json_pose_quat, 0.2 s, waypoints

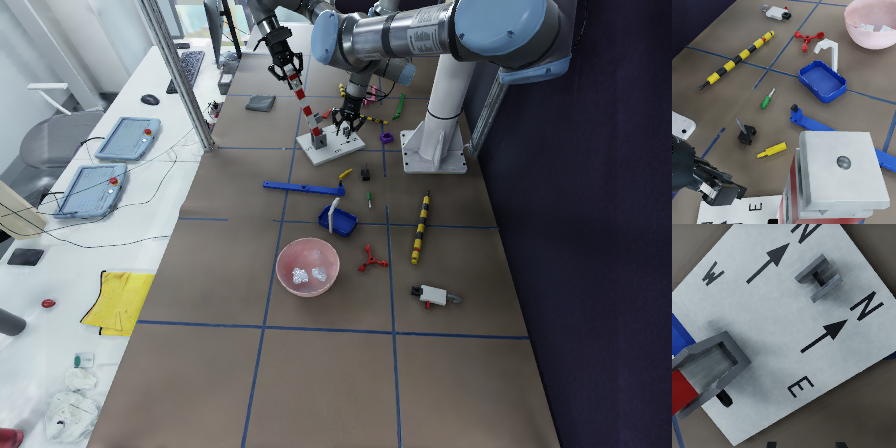R 384 25 114, 27 19 -94, -96 15 -24, 42. L 560 2 320, -41 47 -78, 86 50 -15, 34. Camera 360 1117 1016, 3 -58 -82, -100 -4 -2
{"right": {"position": [0.384, 0.025, 0.114], "rotation": [0.166, -0.652, 0.739, -0.016], "gripper": 0.042}, "left": {"position": [0.560, 0.002, 0.320], "rotation": [0.313, -0.491, -0.807, -0.100], "gripper": 0.034}}

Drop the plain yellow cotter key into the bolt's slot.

{"right": {"position": [0.386, 0.047, 0.114], "rotation": [0.130, -0.628, 0.767, -0.006], "gripper": 0.043}, "left": {"gripper": 0.035}}
